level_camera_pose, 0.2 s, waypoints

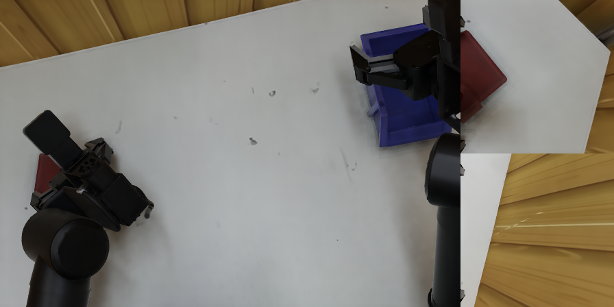R 207 732 309, -40 59 70, 87 1 49, 107. L -277 936 146, -55 80 25, 64 21 74, 107. Camera 954, 0 98 19, 100 0 0
R552683327460559570587501549107 L431734286445580525564521574107

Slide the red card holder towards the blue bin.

L430734271436569533562521576107
